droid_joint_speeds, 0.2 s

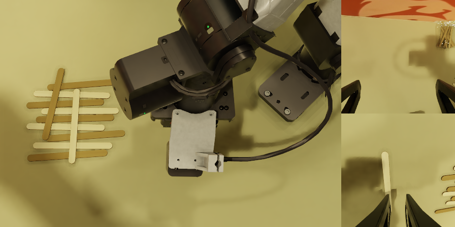R joints 72 76 41 -47 0 -66, 69 -95 47, 5 13 -99, 66 74 13, 21. L joints 13 77 98 -83 6 11, 275 355 309, 48 0 -88, 1 -100 1, 98. Camera -88 74 737, 24 -22 -94, -69 -72 0

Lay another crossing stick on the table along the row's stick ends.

[-0.23, 0.59, 0.46, 0.03, -0.01, -0.18, 0.79, 0.00, 0.00, 0.00, 0.00, 0.00, 0.00, 0.00]
